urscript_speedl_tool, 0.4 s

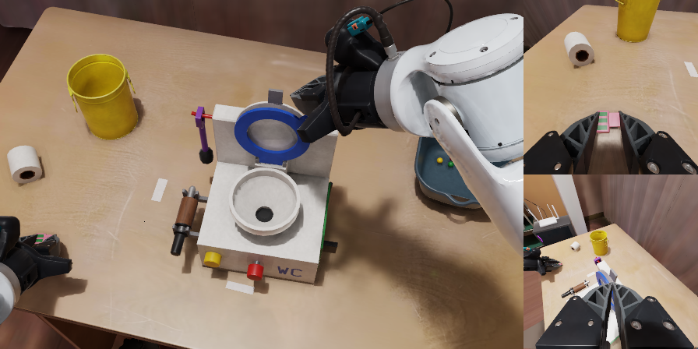R 46 519 410, -57 65 50, 68 3 74, 0. L -340 796 348, 3 70 71, 100 -1 -3, 27. Camera 809, 0 86 51, 100 0 0

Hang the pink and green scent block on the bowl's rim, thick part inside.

speedl(in_tool([0.067, 0.027, 0.070, -0.06, -0.27, 0.04]), a=5) # right
rq_move(255) # right
speedl(in_tool([0.000, -0.001, 0.000, 0.00, 0.00, 0.00]), a=5) # left
rq_move(205) # left
